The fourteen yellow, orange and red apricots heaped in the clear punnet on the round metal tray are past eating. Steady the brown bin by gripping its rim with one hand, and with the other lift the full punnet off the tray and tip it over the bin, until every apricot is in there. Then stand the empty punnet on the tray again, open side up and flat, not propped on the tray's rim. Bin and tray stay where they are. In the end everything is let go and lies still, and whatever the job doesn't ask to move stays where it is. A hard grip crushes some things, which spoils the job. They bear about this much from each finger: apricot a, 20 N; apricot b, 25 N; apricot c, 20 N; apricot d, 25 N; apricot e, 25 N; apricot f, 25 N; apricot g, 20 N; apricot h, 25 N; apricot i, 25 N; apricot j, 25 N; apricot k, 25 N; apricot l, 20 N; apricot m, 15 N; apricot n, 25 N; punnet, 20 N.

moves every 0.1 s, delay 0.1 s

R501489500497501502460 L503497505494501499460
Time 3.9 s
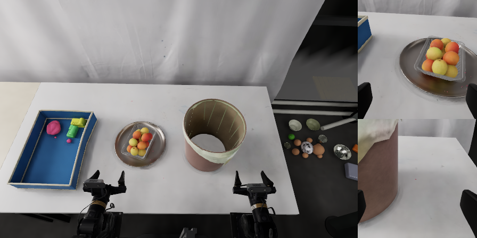C558 R578721320500526597600497500100 L435726323508535593600494493100

R502477500494502504460 L506495511488502499460
R504464502491504507460 L509491521483503498460
R504457504489505509478 L511488529481504497460
R504454508488506510492 L511493534482505496468
R503470506491504506500 L507495530487506496485
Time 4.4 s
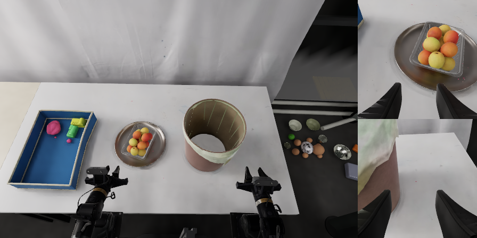C558 R579709321502535594600505496045 L437725329511555583599491492030

R502470508490505507500 L507500535486507495500
R500467513488506508500 L508506545484510493500
R498458518486507510500 L508511555482511491500
R492459525486508510500 L504518560485513489500
R490463529486510509500 L502523561487513487500
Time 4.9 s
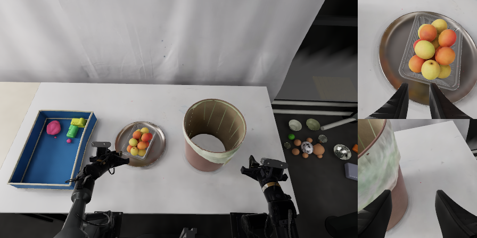C558 R578693326502549587598517488045 L439727347524572565597481485021

R489472532487511507500 L500528557490514486500
R487478533487510506500 L499528553493514486500
R486486530489508504500 L500526544496512486500
R486491526491507503500 L500523536498511488500
R492495516494505501500 L502512521500507491500
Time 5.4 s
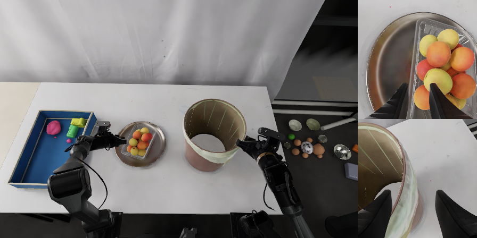C558 R572681339505564577593524474045 L438740369545575549589463474021

R498498508497503500500 L503503510501504495500
R501500503 L504498503501502497500
R502500501 L504497502501501497500
R502499501 L504497501501501497500
R502499501 L504497501
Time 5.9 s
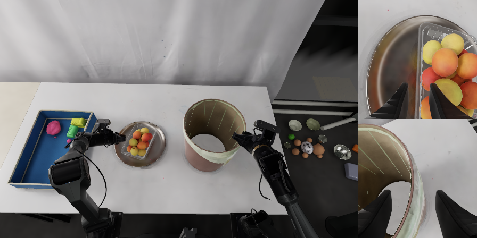C558 R570681342507567574592524470045 L437743373550573547586459471021

R502499501 L503498501
L502499501
hold
hold
hold
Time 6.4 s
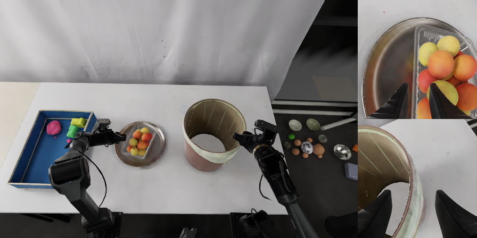C558 R571681342508567574592524469045 L438742373552571547585457470021

R500503504497500501500 L504504506499500497500
R499507508494499502500 L508509512498501493500
R498511511492497503500 L513514517497501491500
R497515513491496503500 L517516519496502490500
R497516514493497503500 L518517517497501493500
R497516515496498502500 L519518515498501495500
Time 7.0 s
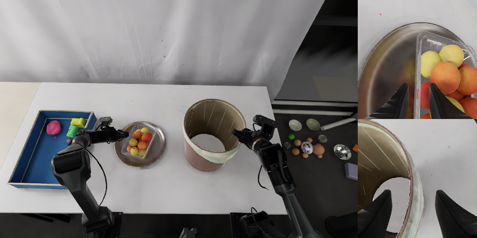C558 R571685346505574567592522469045 L441747379559568544581448472021

R498514515 L517518509
R498514516 L514517506
R498514514 L510516502
R498513513 L507515500
R499510510 L505513498
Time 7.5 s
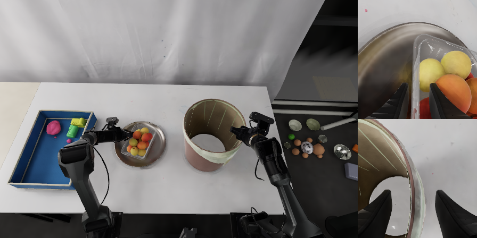C558 R571691351504576565592522469045 L447754382562565543578444472021

R499508508 L505511496
R499506506 L504509496
R498504504 L503507496
R498503503 L502506496
R498502502 L502505496
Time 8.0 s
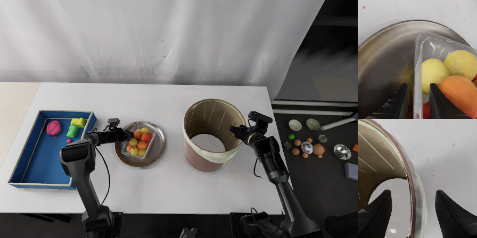C558 R571693353504576565592522469045 L448756383562565544578445471021

R498502502 L502505496
R499502502 L502504496
R499502502500499501465 L501503497499500501485
R499501501500499501464 L501502498499500500485
R500501500500500500479 L500501498499500500495
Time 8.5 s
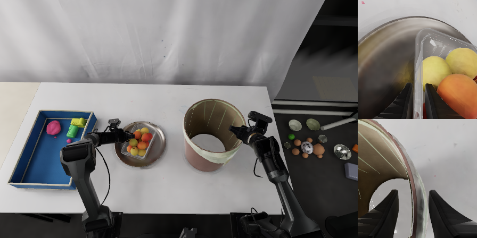C558 R571693354503575566592523469022 L449757382562566543579445472010

hold
hold
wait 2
L500497499
L500494499
L500486499
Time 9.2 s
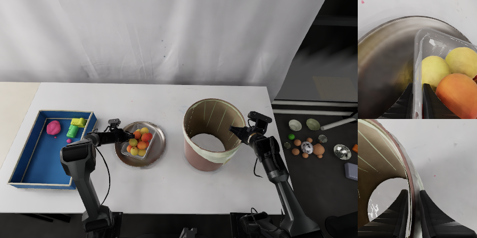C558 R571693354503576565593522470011 L449757382561566543579445473008

L500478500
L500470502
L501465503
L502466505503501499500
L502468506503501498500
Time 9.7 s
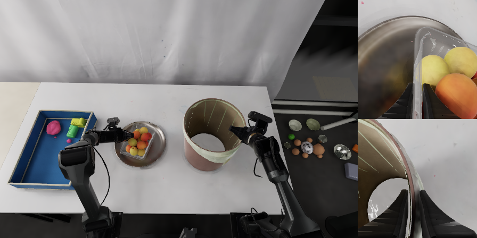C558 R571694354503576565592523469011 L448752380560569541580446474008

L502474506503501498500
L502478506503501498500
L502482506504501498500
L503483506504501498500
L503484506504501498500
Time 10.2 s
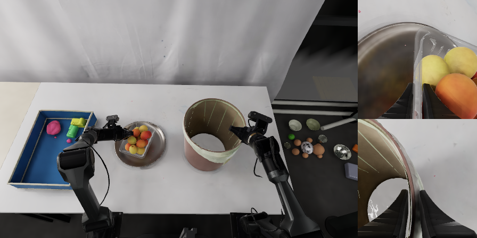C558 R571694354503576565592523469011 L448748380560569541580446474008

L503485506504501498500
L502485506503501498500
L502485506503501498500
L502487505503500499500
L501492503
L500497502
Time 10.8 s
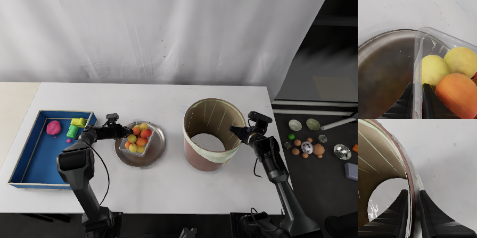C558 R571694354503576565592523469011 L449744381561567542579446471008

hold
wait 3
L505487502501500499500
L510474503
L518457505502501499500
L524447504
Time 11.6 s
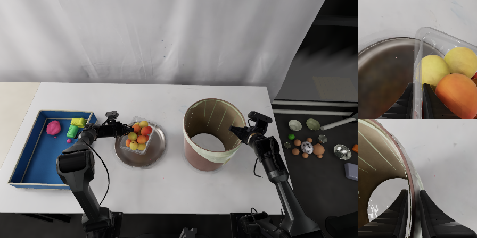C558 R571694354503576565592523469011 L450739383561565544579445472008

L528443503502502499500
L529442503502501500500
L529442503502501500500
L529442504503500501500
L529442504503499501500
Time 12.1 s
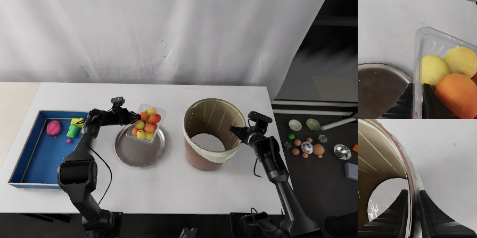C558 R571694354503576565592523469011 L463714385564562545577445468008

L529442504504498502500
L530444504504498502500
L531445505505498502500
L532448505506497502500
L533450506508496502500
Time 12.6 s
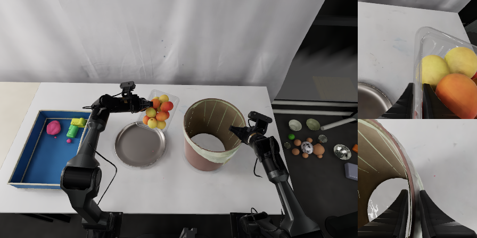C558 R571694354503576565592523469011 L477690386563561548577447464008

L534455506509496503500
L535459507509496503500
L536466509511496504500
L538472510512496504500
L539478511514496505500
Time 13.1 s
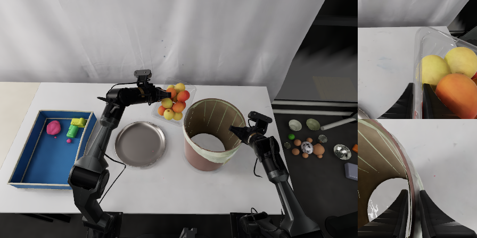C558 R571694354503576565592523469011 L494672386560558555580455460008

L539479513517496506500
L538482513520497507500
L537483513522498507500
L534484511523499508500
L532483509525500508500
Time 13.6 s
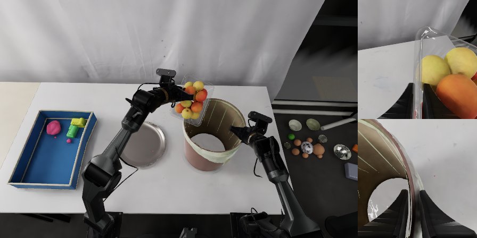C558 R571694354503576565592523469011 L511668387554553566584473453008

L529481507526502509500
L527480505526504510500
L525482502526505511500
L523483501526505511500
L522482499526506512500
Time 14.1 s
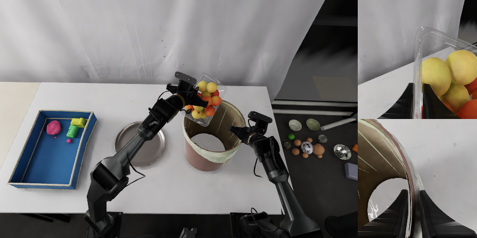C558 R571694354503576565592523469011 L522664386551540576583500444008

L521480497526506512500
L520479496525507513500
L519479494525507514500
L518480493525507515500
L518483492525507515500
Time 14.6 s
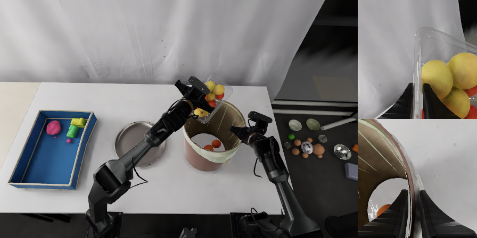C558 R571694354503575565592523469011 L529660384551527582576531443008

L517484491524507515500
L517483490523508516500
L516483489523507515500
L516484488523507516500
L515487488522507516500
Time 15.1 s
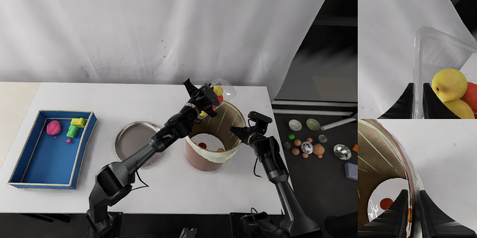C558 R571693354503575565592523469011 L534656381553514584560563451008

L515489489520507515500
L515491489519507515500
L515494489518506515500
L514497490517505515500
L513499491515505514500
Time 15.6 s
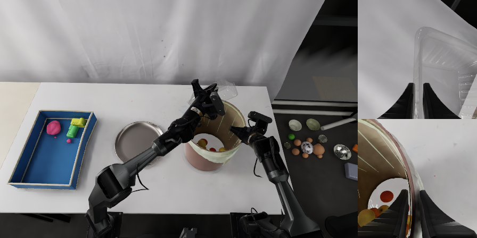C558 R571693354503575566592523469011 L537653379555506583547581464008

L511500493510505510500
L509501495506504506500
L507501496504503504500
L506501497503503503500
L506502497503503503500
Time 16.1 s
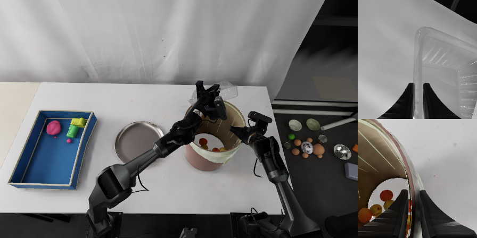C558 R571693354503575566592523469011 L539652378556503583539587470008

L506502497503503503500
L505502497502502502500
L503502498
L502502499
hold
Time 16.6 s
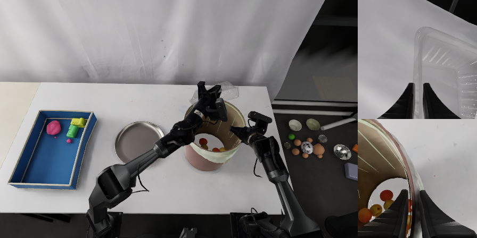C558 R571693354503575566592523469011 L540652377558502581536589472008

hold
hold
L481495504498497499500
L462490508496495499500
L446490511492492498500
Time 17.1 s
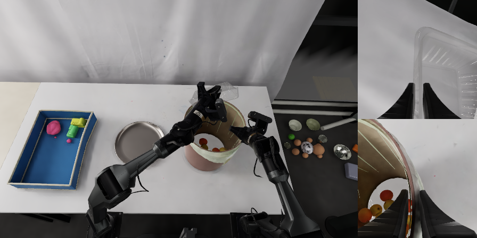C558 R571693354503575566592523469011 L538652377558503582537588471008

L436492515490490496500
L434502515485489494500
L435510515482489492500
L437520514479490490500
L439525512477490489500
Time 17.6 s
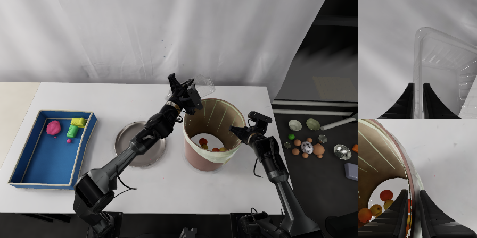C558 R571693354503575566592523469011 L513650382547514587548579462008

L442532511476490487500
L445537509474491486500
R500500500500500500540 L449544507473492485500
R499500500500500500540 L452549505472492484500
R500500500500500500540 L456554503472492483500
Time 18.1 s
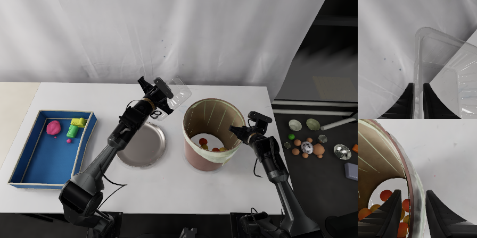C558 R571693354503575566592523469044 L487667387539539583569548446008

R500500500500500500540 L458557501472493482500
R500497499500500500533 L461560499473493482500
R499495498501500500516 L463562498473494481500
R497489495502500499500 L466565497474494481500
R496482492504501499500 L468569497474494480500
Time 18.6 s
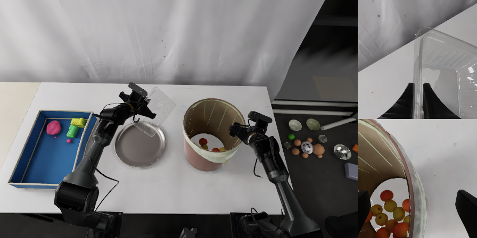C558 R571693354503575566592523469090 L471688387541558571582511444008

R492475490505501499500 L471573495475495480500
R489471488506502498500 L472573494476495480500
R484470489506502498500 L474572493478495481500
R482470490506503498500 L476570492479495481500
R483474492505503498500 L478568491482496482500
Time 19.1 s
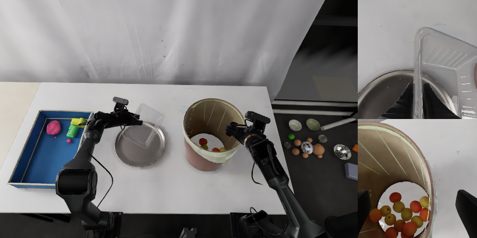C558 R565684351505570571593523471090 L457718385550568553585471457008

R484479493504503498500 L480567491485496483500
R489486496502503499500 L485562491488497485500
R492492498 L488557492491497487500
R497498499 L494546495495499491500
L499538498498500494500
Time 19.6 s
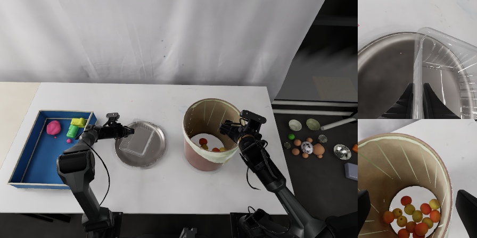C558 R558676349507565576592524470090 L449745381559568543581449472008

L502528500500501496500
L502523500
L501516500
L501512500
L500508500
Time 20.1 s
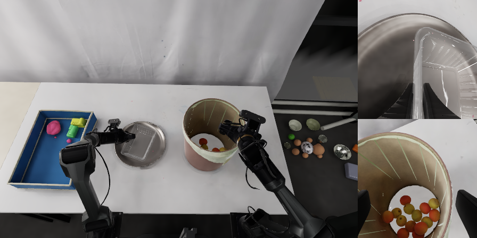C558 R558676349508566575592523469090 L449756381561567542579446472008

L500506500
L500505499500500499519
L500505499500500499519
L500504499500500499510
L500502499
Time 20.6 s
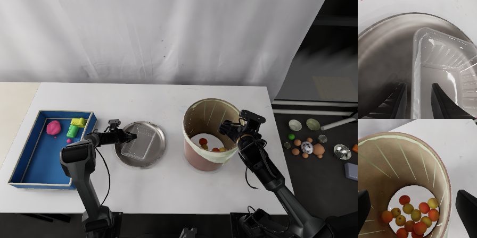C558 R558676349509566575592523469090 L449757381561567543579446472026

L498498500
L496493501
L491484503
L488475505
L483464503
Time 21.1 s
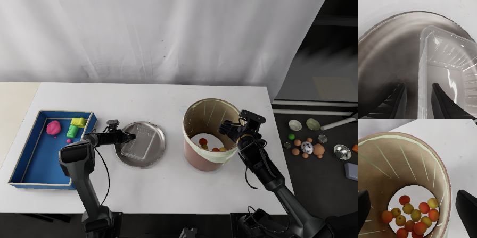C558 R558676349509566575592523469090 L446755381561567542579445473026

L480459499
L481460492
L483464487
L490475490
L496485495
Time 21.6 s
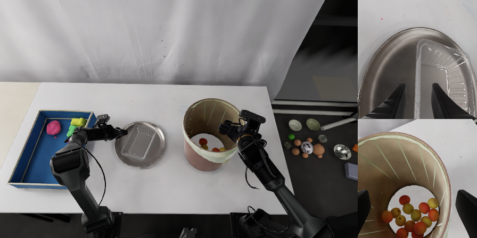C558 R558676349509566575592523469090 L439743379561566543579445473026

L500493498
L501494500
L501494500
L501494500
L500495500
L500496501
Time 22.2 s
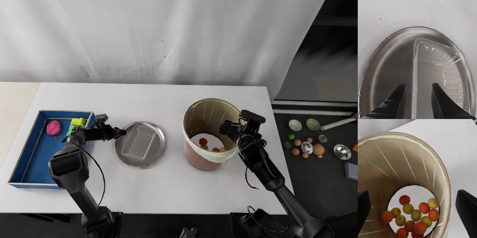C558 R558676349509566575592523469090 L438741378562566542579445472026

L500498501
hold
hold
hold
hold
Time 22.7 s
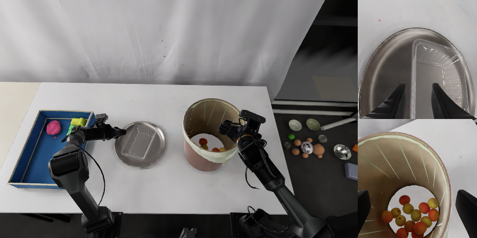C558 R558676349509566575592523469090 L438740378562566543578445472026

hold
hold
hold
hold
hold
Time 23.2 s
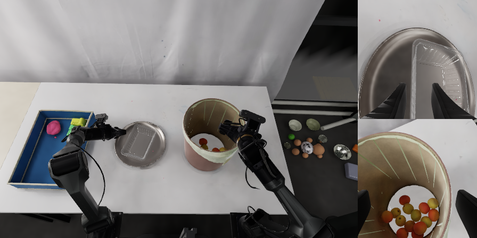C558 R558676349509566575592523469090 L438740378562566543578445472026

hold
hold
hold
hold
hold
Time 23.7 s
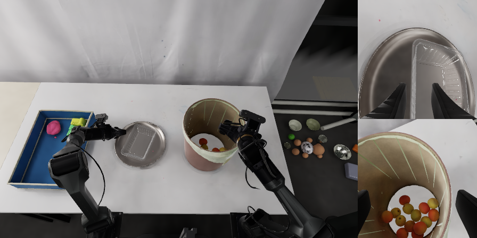C558 R558676349509566575592523469090 L438740378562566543578445472026

done
